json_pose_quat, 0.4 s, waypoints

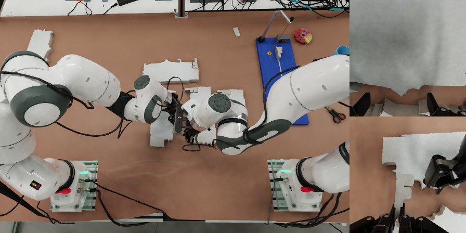R 181 -11 102, -3 29 -96, 99 -10 -6, 10. L 306 15 30, -3 -39 -92, 100 -3 -2, 88. Camera -64 18 1047, 33 2 -94, -1 -100 -2
{"right": {"position": [0.181, -0.011, 0.102], "rotation": [0.120, -0.737, -0.659, -0.090], "gripper": 0.010}, "left": {"position": [0.306, 0.015, 0.030], "rotation": [0.133, 0.702, 0.684, -0.149], "gripper": 0.088}}

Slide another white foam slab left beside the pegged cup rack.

{"right": {"position": [0.283, -0.166, 0.115], "rotation": [0.030, -0.861, -0.508, 0.007], "gripper": 0.000}, "left": {"position": [0.312, 0.008, 0.015], "rotation": [0.143, 0.705, 0.678, -0.150]}}
